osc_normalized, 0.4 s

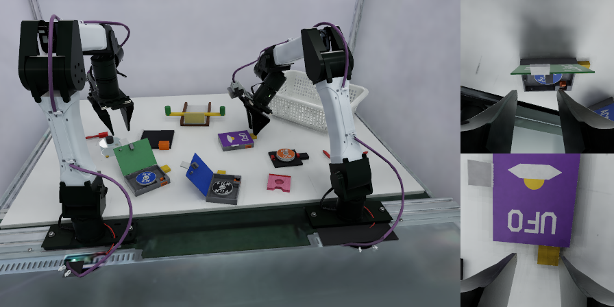R 392 -131 46, -11 57 -81, 99 14 -3, 45. L 281 272 132, 7 5 -100, 50 -87 -1, 45. Camera -575 52 607, 82 -9 -56, -11 -99 0

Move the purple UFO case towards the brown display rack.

[-0.003, -0.009, -0.028, -0.012, 0.013, -0.001, -0.01, 0.000, 0.000, 0.000, 0.000, 0.000, 0.000, 0.01]
